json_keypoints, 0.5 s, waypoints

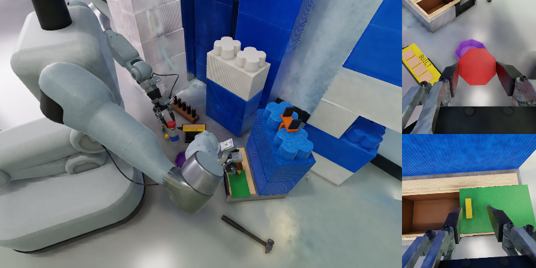R 489 -261 125, 51 -16 -85, -28 -96 1, 39. L 250 63 233, 24 -65 -72, -87 -48 14, 51. Camera 160 -642 1022, 21 58 -79, 94 -35 0
{"right": {"points": [428.2, -241.8, 226.5, 497.6, -233.0, 124.7, 481.0, -289.2, 125.4]}, "left": {"points": [220.9, 141.3, 319.2, 218.9, 46.4, 237.6, 280.3, 80.3, 227.6]}}

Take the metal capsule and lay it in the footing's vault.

{"right": {"points": [320.2, -206.1, 237.7, 386.9, -126.9, 159.1, 414.2, -222.5, 149.5]}, "left": {"points": [220.8, 141.3, 319.2, 237.0, 56.4, 234.6, 262.0, 70.2, 230.6]}}
